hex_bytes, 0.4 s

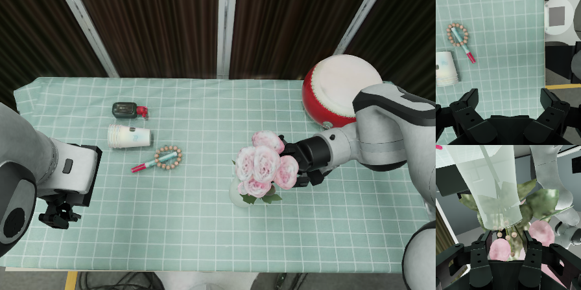R 106 660 189, -94 -11 -32, 34 -26 -90, 43. L -261 602 122, 1 100 -3, -9 -3 -100, 85. Camera 896, 1 94 35, 100 -1 0

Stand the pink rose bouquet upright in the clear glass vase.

8277F17267FB7F47F76E9800800800800800800000
